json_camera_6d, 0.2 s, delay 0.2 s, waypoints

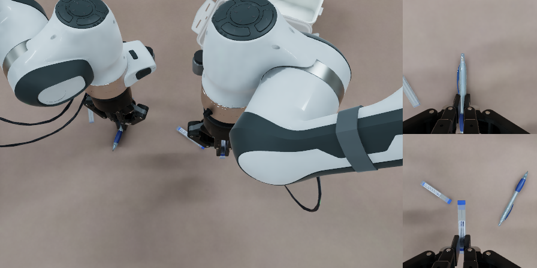R 40 28 755, -1 44 90, 100 4 0, 10. L -171 -23 876, -1 43 90, 97 23 -10, 8. Camera 799, 1 -43 -90
{"right": {"position": [0.040, 0.028, 0.755], "rotation": [0.035, -0.899, 0.437, 0.999, 0.037, -0.003], "gripper": 0.010}, "left": {"position": [-0.171, -0.023, 0.876], "rotation": [0.249, -0.874, 0.417, 0.968, 0.231, -0.095], "gripper": 0.008}}

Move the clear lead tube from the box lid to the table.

{"right": {"position": [0.036, 0.080, 0.799], "rotation": [0.136, -0.892, 0.432, 0.991, 0.129, -0.047], "gripper": 0.009}, "left": {"position": [-0.170, -0.023, 0.877], "rotation": [0.249, -0.873, 0.418, 0.968, 0.231, -0.095], "gripper": 0.005}}
